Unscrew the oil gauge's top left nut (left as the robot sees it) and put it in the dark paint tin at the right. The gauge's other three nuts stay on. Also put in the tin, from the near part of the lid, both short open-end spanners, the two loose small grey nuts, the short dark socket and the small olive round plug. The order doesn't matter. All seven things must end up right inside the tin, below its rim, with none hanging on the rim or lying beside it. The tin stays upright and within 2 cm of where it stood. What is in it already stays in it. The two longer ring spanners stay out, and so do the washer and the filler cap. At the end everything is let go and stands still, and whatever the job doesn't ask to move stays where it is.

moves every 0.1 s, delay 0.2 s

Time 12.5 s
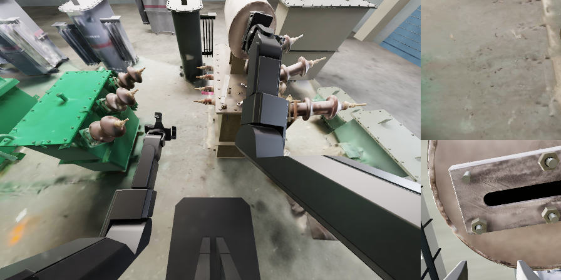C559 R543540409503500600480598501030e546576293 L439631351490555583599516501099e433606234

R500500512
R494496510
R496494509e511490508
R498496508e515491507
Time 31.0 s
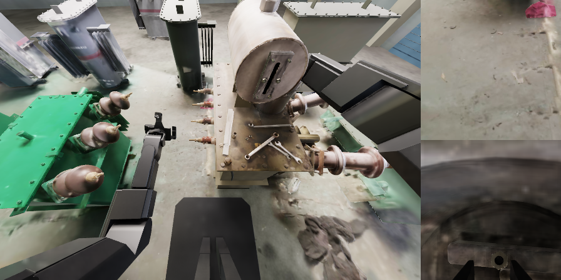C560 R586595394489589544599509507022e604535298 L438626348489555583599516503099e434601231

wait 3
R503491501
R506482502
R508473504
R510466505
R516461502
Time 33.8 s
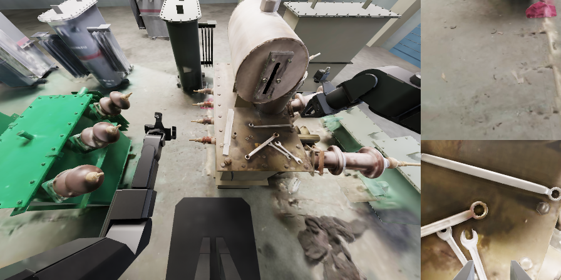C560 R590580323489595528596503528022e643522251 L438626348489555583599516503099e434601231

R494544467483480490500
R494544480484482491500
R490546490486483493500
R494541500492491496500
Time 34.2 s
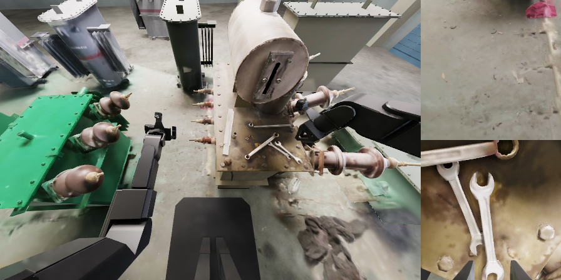C560 R588595309496599510587498550022e643525251 L438626348489555583599516503099e434601231

R499535507496499499500
R503525507
R503519505
R500511502
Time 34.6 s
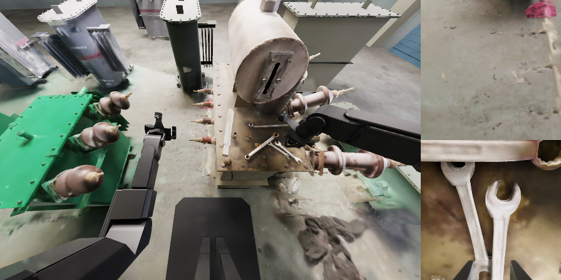C560 R586608310499600501580500560022e639531258 L438626348489555583599516503099e434601231

R500507499
R499505498
R499504498
R499504498
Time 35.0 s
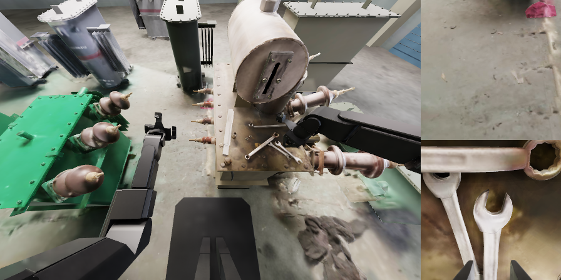C560 R586611311500600501581500559022e638533260 L438626348489555583599516503099e434601231

R499504498
R499503499
R499502500
hold
hold
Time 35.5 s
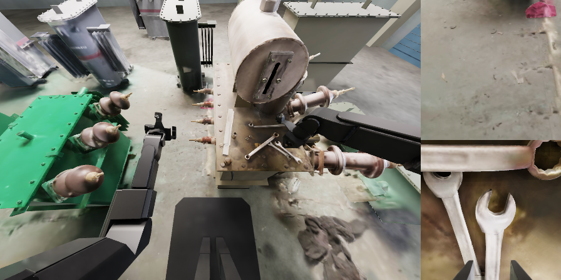C560 R586611311500600500580500559022e638533260 L438626348489555583599516503099e434601231

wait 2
R500503501500502500500
R501508502501504500500
R501509500
R501511498
R501511500
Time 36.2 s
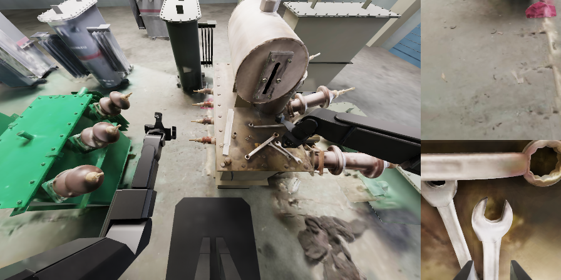C560 R586613312499600501582500557022e638534260 L438626348489555583599516503099e434601231

R501510500
R501511499
R501511500
R501511499
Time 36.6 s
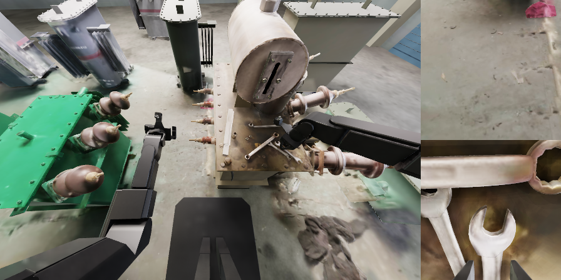C560 R586617312500600501582500557022e637535261 L438626348489555583599516503099e434601231

R501507498
R501505498
R501502498
R501500498
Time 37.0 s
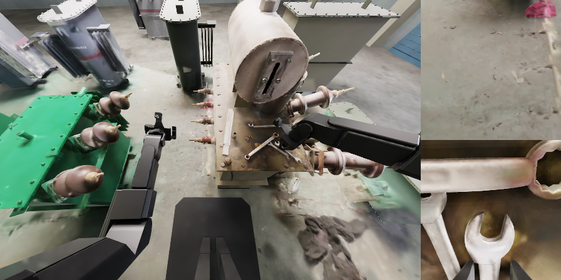C560 R586618312500600501582500557022e637536261 L438626348489555583599516503099e434601231

R501499498
R500498498
R501497499
R500498499
R501500500500501500478
R501501500500501500478
R500501500500501500490
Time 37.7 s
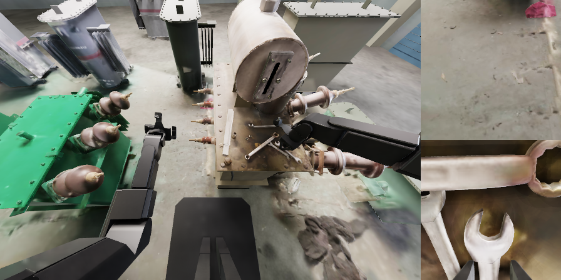C560 R587618312500600501582499557016e637536261 L438626348489555583599516503099e434601231

R500501499500500500491
R500501499499500500491
hold
hold
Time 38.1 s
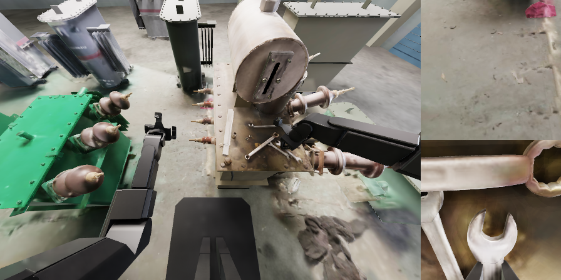C560 R587618312500600501583499556010e637536261 L438626348489555583599516503099e434601231

R500500499
hold
R500500500
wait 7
R500488500
R500477500
R504463505504501501491
R508453511507502502491
R523444516509506502491
R529441520511509503491
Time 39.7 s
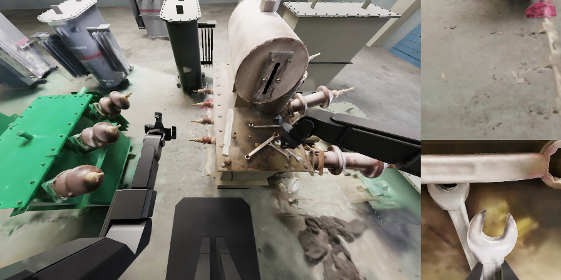C560 R585612311499600499583502556010e638534260 L438626348489555583599516503099e434601231

R529438525512510503491
R527438527512510503491
R519439533514510504491
R517440536515512505491
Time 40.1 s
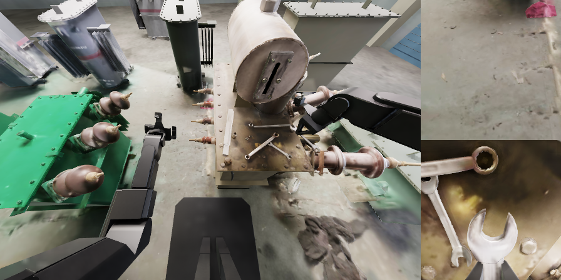C560 R593592318494599509588501547010e642524254 L438626348489555583599516503099e434601231

R510443540515513505491
R508445543515514505491
R500449546515513506491
R491452549515511507491
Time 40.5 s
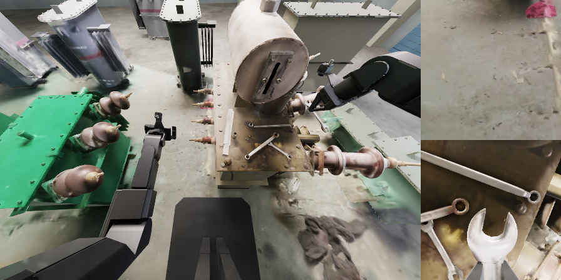C560 R597572332490596527595500532010e643520253 L438626348489555583599516503099e434601231

R490457553515510507491e488498528
R494460556514510506491e485497531
R499470558510508503491
R497481559506505502491
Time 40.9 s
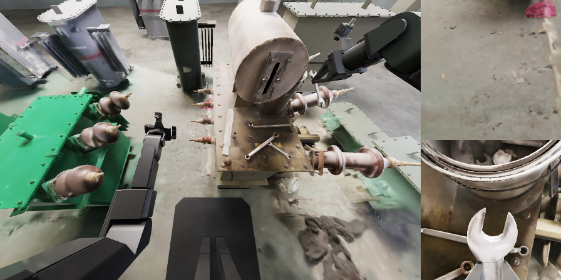C560 R594556351487588546598505517010e639520262 L438626348489555583599516503099e434601231

R498487561504505502491
R502489562505506502491
R504498554504506502491
R506504547503506501491
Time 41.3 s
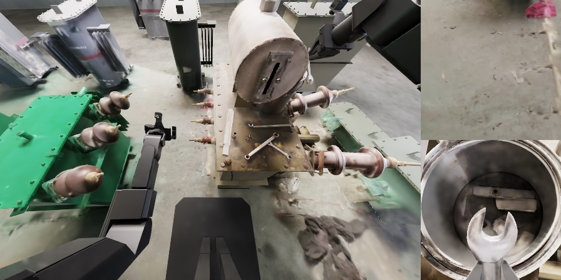C560 R591550373487583553599508512010e630520277 L438626348489555583599516503099e434601231

R505516531500504500491
R504524519498503500491
R504531506497501499491
R504536500497501499491
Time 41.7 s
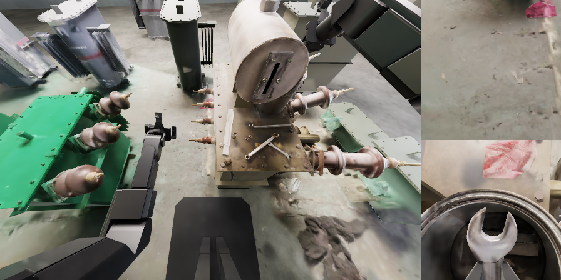C560 R591554389488582556599510508010e621521288 L438626348489555583599516503099e434601231

R502540496496500499491e496521500
R500538496496500499491e495521500
R495531500496500501491
R496524503496500500491
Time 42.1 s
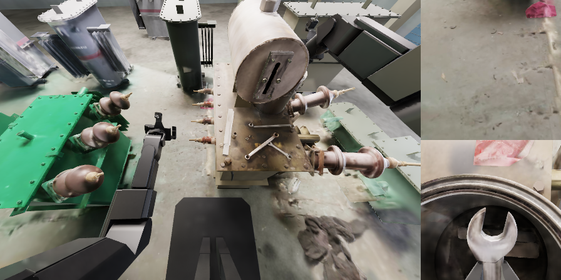C560 R592568389489585552599508507010e618526290 L438626348489555583599516503099e434601231

R498522506494500499491
R498522507491500498491
R498523507491500498491
R497517510494501499491
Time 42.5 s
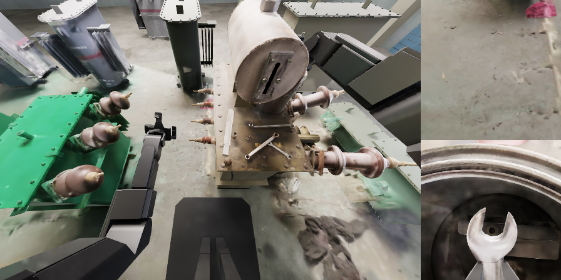C560 R589580390488589544599510508010e613530293 L438626348489555583599516503099e434601231

R500517506497502499491
R500519503
R499516500
R498517498
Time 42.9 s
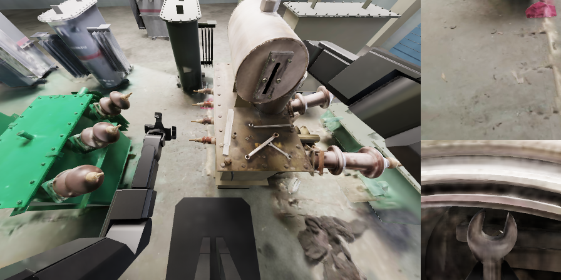C560 R586588392489592536599510506010e605531298 L438626348489555583599516503099e434601231

R499510499
R500503500
R502498501501499499516
R502498501501499499516
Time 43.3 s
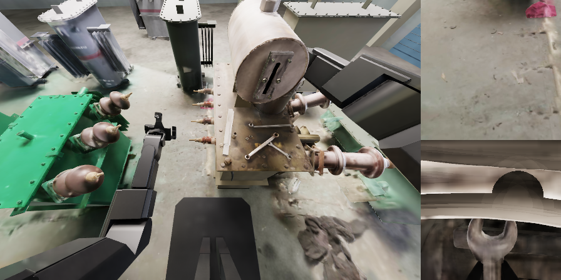C560 R585593392489593536599510506010e603533299 L438626348489555583599516503099e434601231

R502498501501500499514
R503498501
R501498501
R502499500
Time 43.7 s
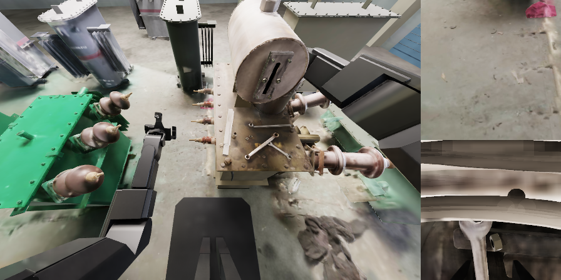C560 R585593392489593536599509507024e603533299 L438626348489555583599516503099e434601231

hold
R502499500
hold
hold
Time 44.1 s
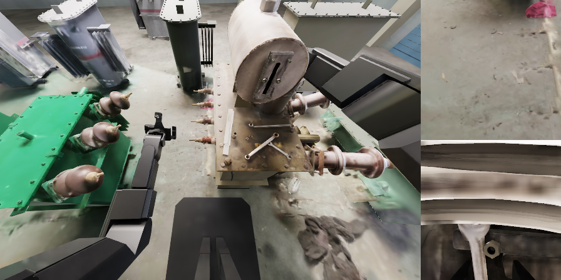C560 R586593392489593536599509507024e603533299 L438626348489555583599516503099e434601231

hold
hold
hold
hold
hold
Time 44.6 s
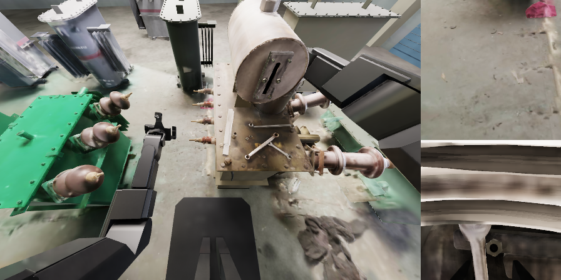C560 R585593392489593536599509507024e603533299 L438626348489555583599516503099e434601231

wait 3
R503492503
R507484506
R511475507
R514470505
R512469500
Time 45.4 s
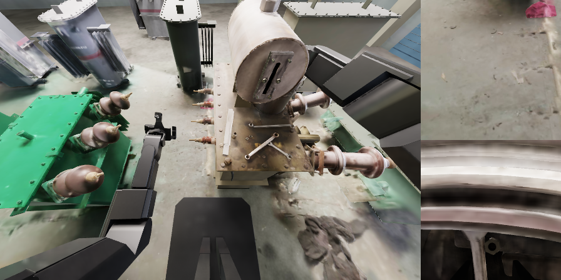C560 R586590393489593536599509508024e604531299 L438626348489555583599516503099e434601231

R516467495
R518457492
R515449490
R511445480502499502500
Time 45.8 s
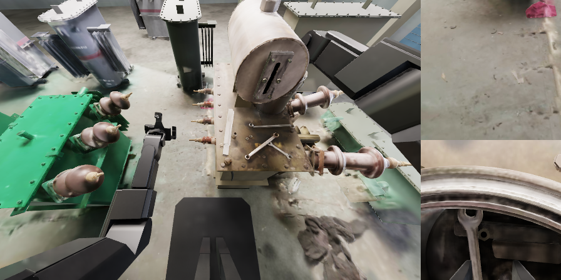C560 R589580392491593534599507507024e607526298 L438626348489555583599516503099e434601231

R509446470502498501500
R508465455502496500500
R504481446501494500500
R500497438499493499500
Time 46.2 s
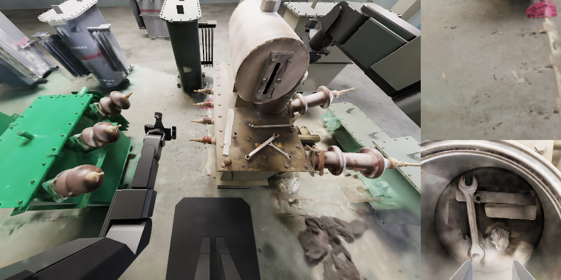C560 R594563382491594534599507507024e618522290 L438626348489555583599516503099e434601231

R499507436498493499500
R498509438498492499500e532494456
R502510440499492498500e529490456
R507519440497491496500
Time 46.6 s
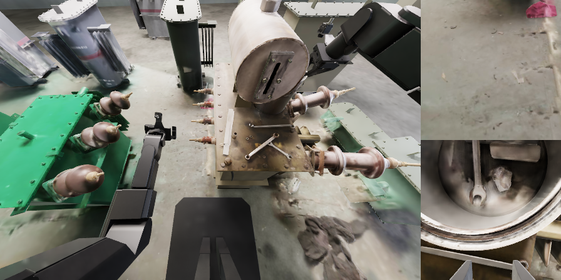C560 R594562360489594532599507515024e632522274 L438626348489555583599516503099e434601231

R505526440496491497500
R506535443495491497500
R506535445495490497500
R506537447495491497500
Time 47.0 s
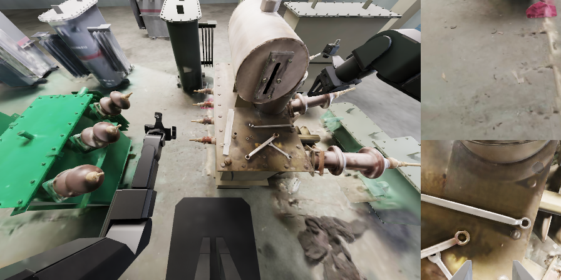C560 R596569339489595528597503526024e641519258 L438626348489555583599516503099e434601231

R503539448495492497500
R492540454492486494500
R481539460490480493500
R467537473490477494500
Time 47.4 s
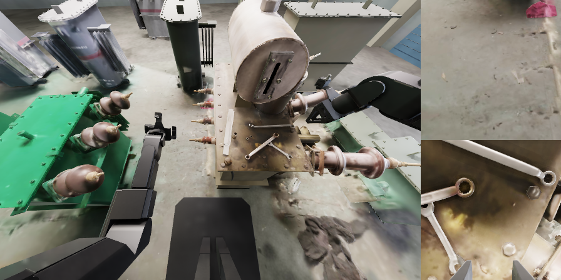C560 R596583320490597522592500539024e645519248 L438626348489555583599516503099e434601231

R455539479489475493500
R452538488490477495500
R459536492491480497500
R481533502495490498500
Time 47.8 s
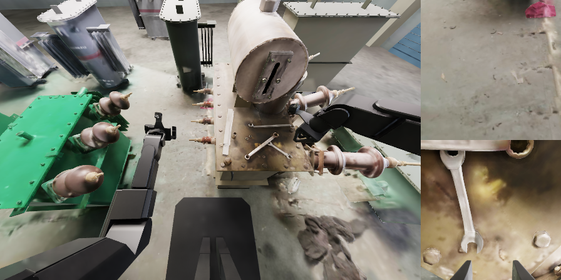C560 R586597309498600507575497566024e642524255 L438626348489555583599516503099e434601231

R494531510497499499500
R501524509e491506513
R501518508e493502512
R500509505
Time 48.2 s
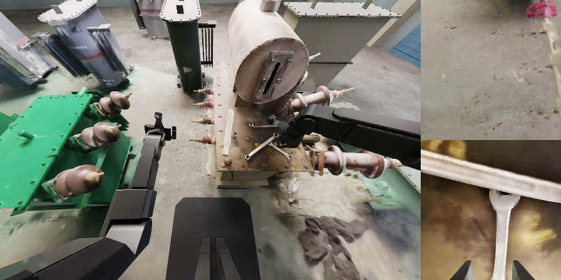C560 R578609310500600501566500576024e636532264 L438626348489555583599516503099e434601231

R499502507
R497500504
R497500504
R497500504
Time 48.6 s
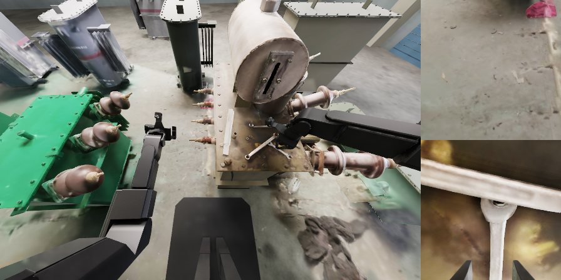C560 R579612310501600500566500575024e635532266 L438626348489555583599516503099e434601231

R497500504
R497500502
hold
hold
hold
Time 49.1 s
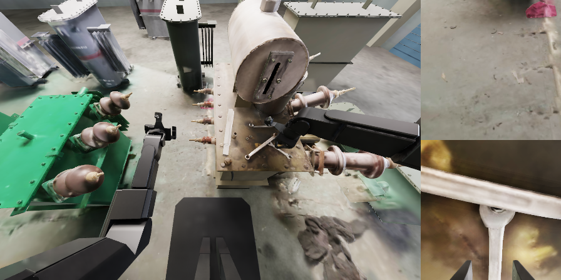C560 R578612311500600500566500575024e635532267 L438626348489555583599516503099e434601231

R499505501
R499509502500501500500
R500510501
R501509500
R502510497
R501512497
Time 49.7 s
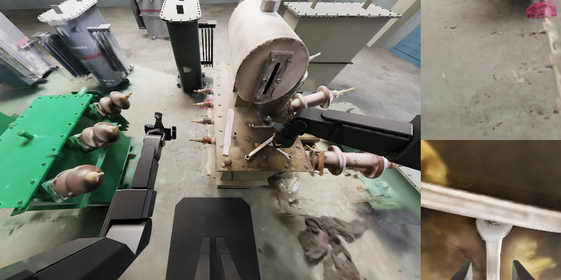C560 R577614313500600500567500575024e634533268 L438626348489555583599516503099e434601231

R500511496
R500509496
R501507496
R502506496
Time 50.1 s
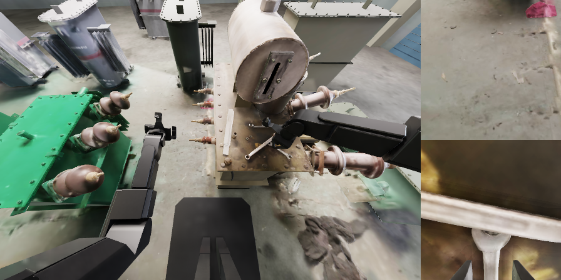C560 R577616313500600500567500574024e633534268 L438626348489555583599516503099e434601231

R501505497
R501504497
R500504497
R500504496
